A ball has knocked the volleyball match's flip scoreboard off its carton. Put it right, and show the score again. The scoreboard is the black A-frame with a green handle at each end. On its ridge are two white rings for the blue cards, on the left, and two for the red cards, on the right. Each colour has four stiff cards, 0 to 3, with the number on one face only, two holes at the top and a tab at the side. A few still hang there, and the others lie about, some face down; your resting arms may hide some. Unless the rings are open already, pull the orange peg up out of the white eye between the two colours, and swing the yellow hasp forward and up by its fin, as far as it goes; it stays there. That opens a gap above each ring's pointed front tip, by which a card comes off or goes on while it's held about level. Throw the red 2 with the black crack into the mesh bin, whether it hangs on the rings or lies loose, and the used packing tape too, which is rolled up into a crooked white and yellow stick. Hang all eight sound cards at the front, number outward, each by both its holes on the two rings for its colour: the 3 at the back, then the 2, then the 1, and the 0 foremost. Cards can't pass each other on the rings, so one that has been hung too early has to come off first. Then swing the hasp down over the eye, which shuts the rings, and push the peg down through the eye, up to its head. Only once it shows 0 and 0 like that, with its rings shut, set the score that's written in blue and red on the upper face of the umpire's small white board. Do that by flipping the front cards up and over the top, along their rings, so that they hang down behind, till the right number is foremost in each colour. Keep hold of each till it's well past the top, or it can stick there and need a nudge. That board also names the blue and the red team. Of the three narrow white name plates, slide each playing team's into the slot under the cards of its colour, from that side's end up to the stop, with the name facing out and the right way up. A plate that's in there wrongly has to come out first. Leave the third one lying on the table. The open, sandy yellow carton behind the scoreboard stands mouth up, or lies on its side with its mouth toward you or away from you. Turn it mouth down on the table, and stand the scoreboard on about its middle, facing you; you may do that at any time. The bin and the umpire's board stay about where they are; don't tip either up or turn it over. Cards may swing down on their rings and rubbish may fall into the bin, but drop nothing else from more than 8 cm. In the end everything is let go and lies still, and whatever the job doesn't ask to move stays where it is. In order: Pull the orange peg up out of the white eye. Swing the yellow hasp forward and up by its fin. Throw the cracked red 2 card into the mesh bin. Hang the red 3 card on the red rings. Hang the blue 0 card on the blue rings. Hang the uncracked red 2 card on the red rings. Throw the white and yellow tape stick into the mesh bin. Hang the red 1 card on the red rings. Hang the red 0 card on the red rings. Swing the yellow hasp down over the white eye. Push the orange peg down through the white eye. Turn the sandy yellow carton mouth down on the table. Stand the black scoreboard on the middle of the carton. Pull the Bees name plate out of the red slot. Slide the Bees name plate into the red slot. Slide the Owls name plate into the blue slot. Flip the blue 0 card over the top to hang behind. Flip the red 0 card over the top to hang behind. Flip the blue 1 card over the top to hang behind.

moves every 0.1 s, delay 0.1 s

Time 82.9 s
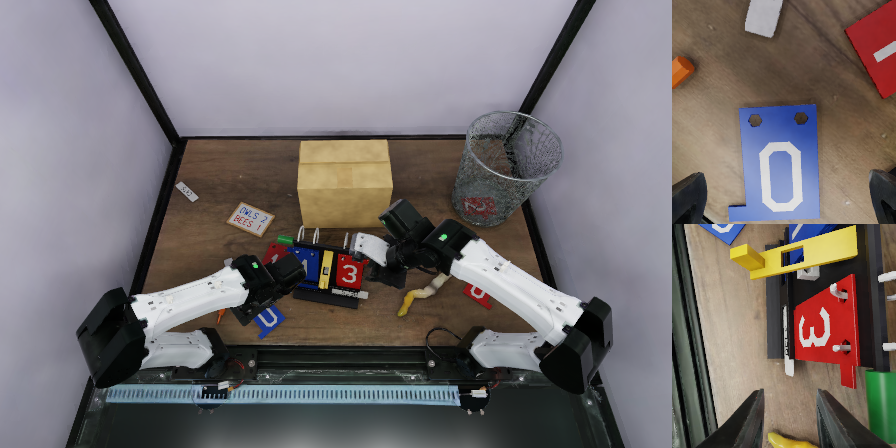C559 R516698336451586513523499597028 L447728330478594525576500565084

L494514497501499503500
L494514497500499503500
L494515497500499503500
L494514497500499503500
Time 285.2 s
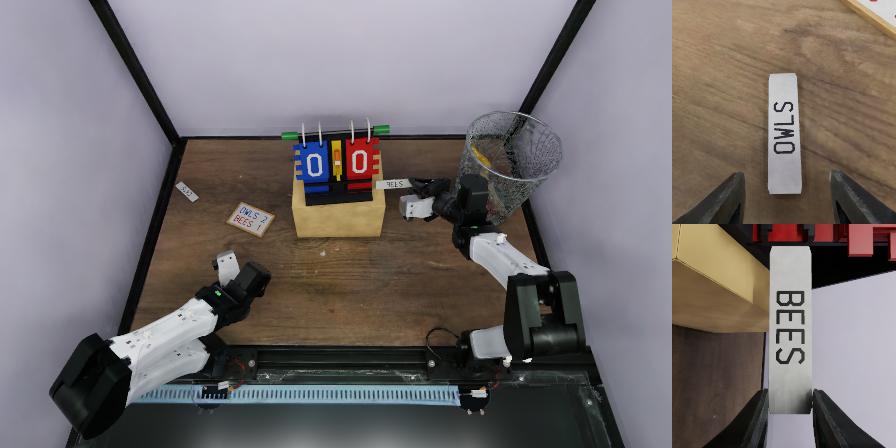C559 R545693395445529578498406534023 L428733347471571564592502539043

hold
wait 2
R499502501
R497503503
R496505505
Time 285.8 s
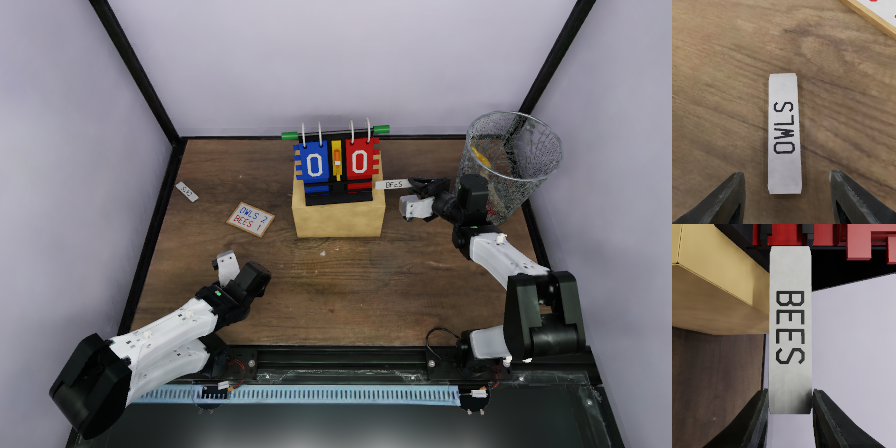C559 R545693395444529578498406534023 L428733347471571564592502539043

R495506507500500501490
R498506507
R500504506
R501502504
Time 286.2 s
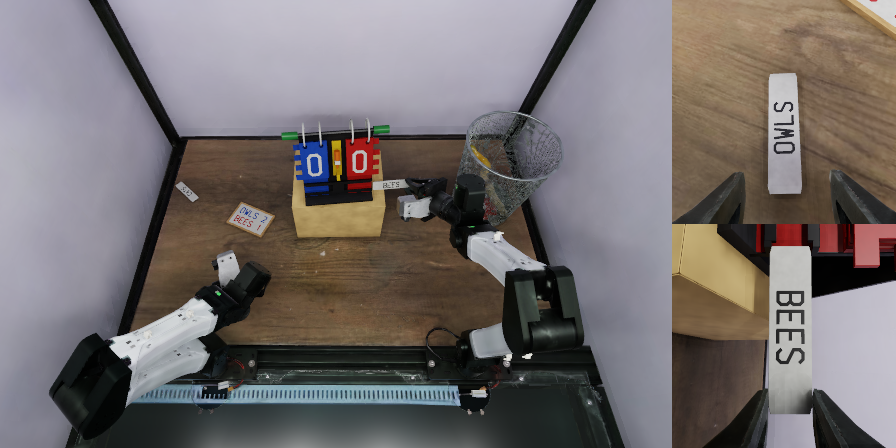C559 R543694395443529577498406534023 L428733347471571564592502539043

R501501504
R501502503
R501503503
R501503503
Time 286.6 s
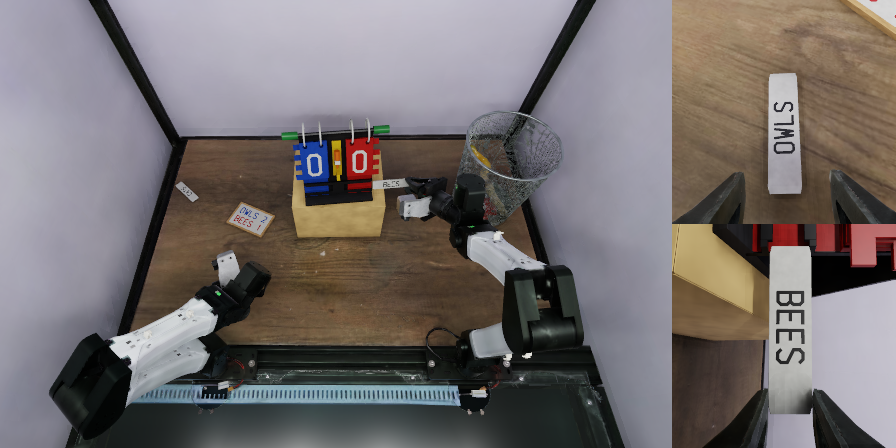C559 R543694396443528577499406533023 L428733347471571564592502539043

R501502502
R501501502
hold
hold
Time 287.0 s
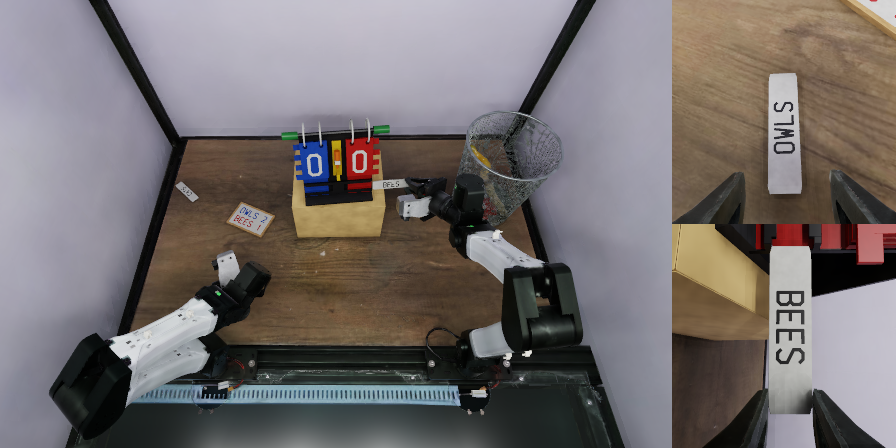C559 R543695396443528577499406534023 L428733347471571564592502539043

hold
hold
hold
R499500500
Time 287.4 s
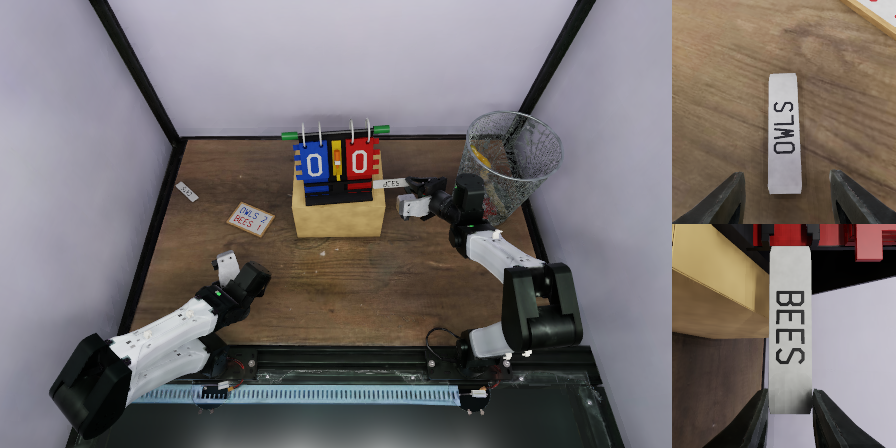C559 R543695396444528578499406534023 L428733347471571564592502539043

R498500500
R496500499
R496501499
R496501500
R498500500
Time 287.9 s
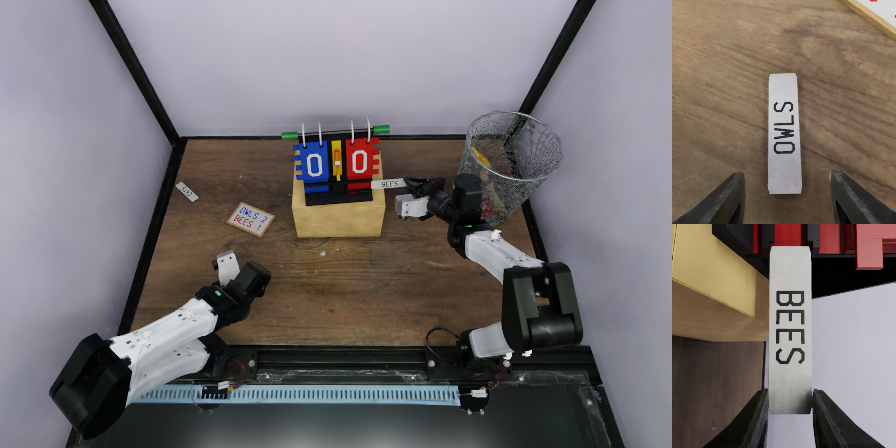C559 R542695396443528577499406534023 L428733347471571564592502539043

hold
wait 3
R498500500
R497500500
R495499500
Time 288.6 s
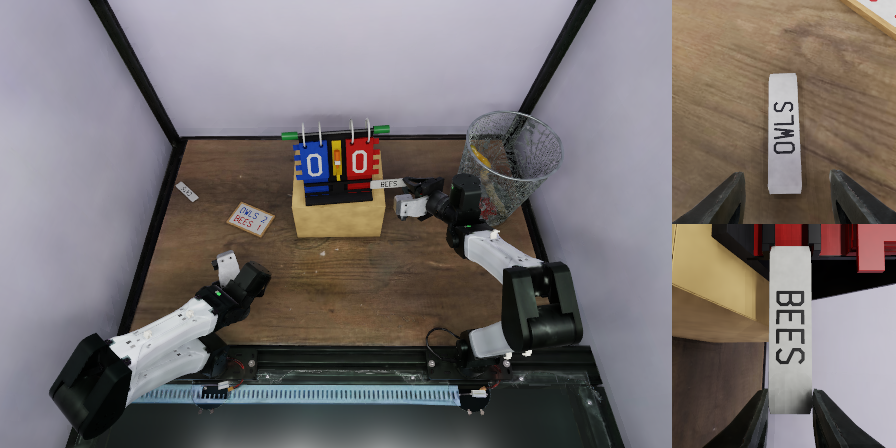C559 R542695396444529578499406534023 L428733347471571564592502539043

R494499500
R492498499
R491498497
R488498495
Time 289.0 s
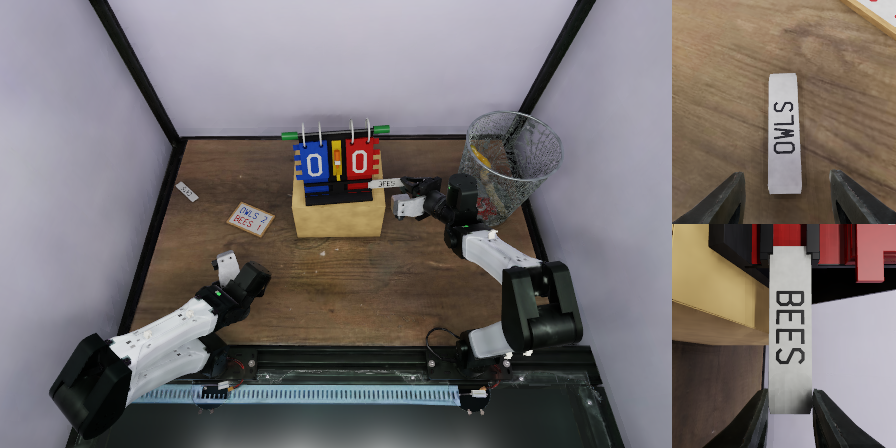C559 R540695396444529578499406534023 L428733347471571564592502539043

R487498494
R483497494
R481497493
R479498494
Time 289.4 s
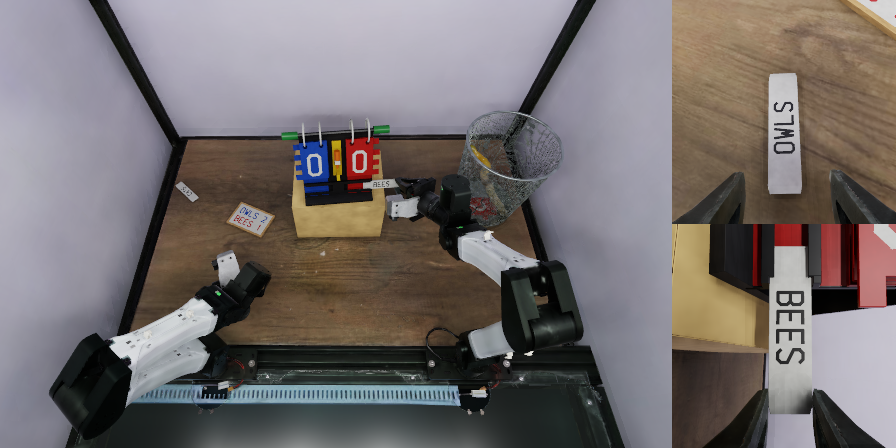C559 R536695396445529578498406534023 L428733347471571564592502539043

R477498494
R476498495
R476498496
R480499497
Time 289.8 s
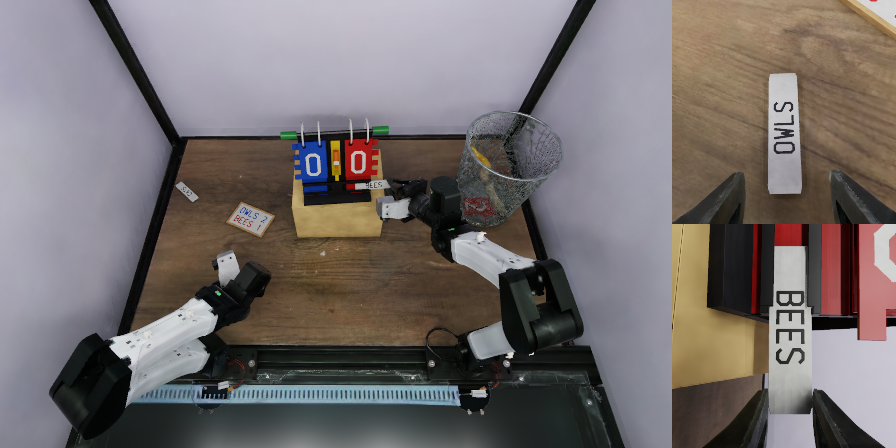C559 R530695395446529579498406534023 L428733347471571564592502539043

R484499498
R487499498
R488499498
R491499498
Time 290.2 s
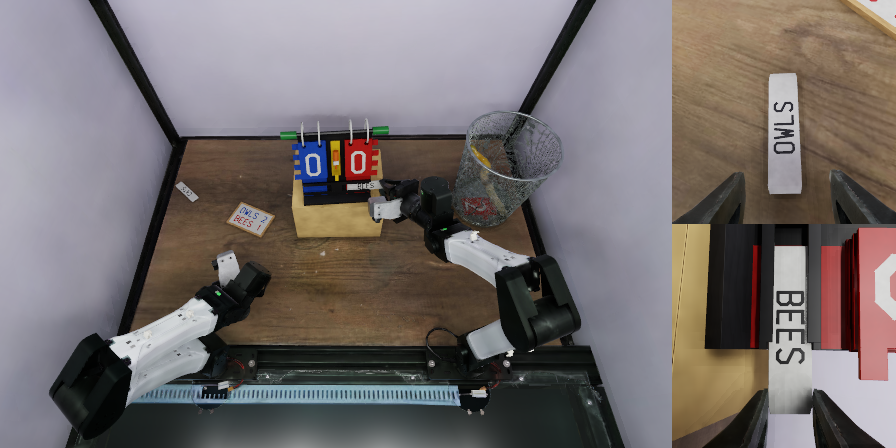C559 R526695395445529578498406534023 L428733347471571564592502539043

R491499498
R491499498
R492499498
R494499499
